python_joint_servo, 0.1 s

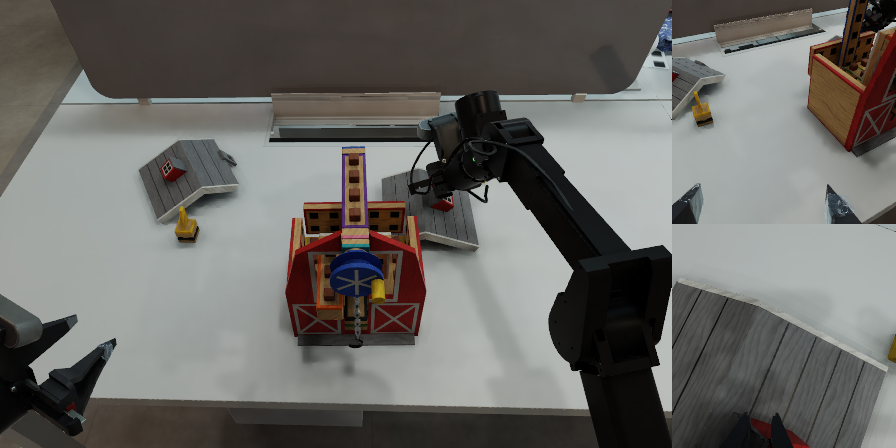R joints 12 150 144 -49 -7 -8, 617 -149 72, 52 25 -82, 39 -92 -3, 11. L joints 34 39 33 -28 57 31, 245 297 216, 84 -45 -31, -47 -88 0, 60. Camera -1 -1 701, 64 4 -77, 2 -100 -3
right.servo_j([0.204, 2.610, 2.513, -0.859, -0.126, -0.140])
right.gripper.move(0.011)
left.servo_j([0.598, 0.687, 0.574, -0.495, 1.001, 0.537])
left.gripper.move(0.060)

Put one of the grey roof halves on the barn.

right.servo_j([0.186, 2.581, 2.447, -0.838, -0.109, -0.143])
right.gripper.move(0.009)
